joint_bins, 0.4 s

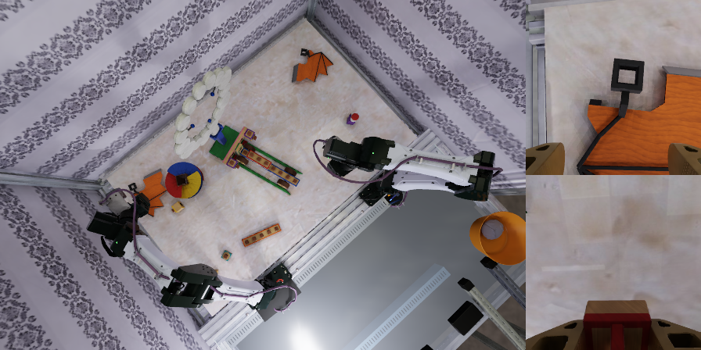R joints 32 75 57 -68 -2 39, 183 -182 112, 4 6 -100, -11 -99 -6, 30. L joints 24 137 117 -34 20 23, 577 480 81, 64 -10 -76, -13 -99 1, 58. Camera 259 98 950, 9 -6 -99, -65 -76 -1

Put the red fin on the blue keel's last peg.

152 160 157 136 129 117 0 127 137 138 129 129 132 156
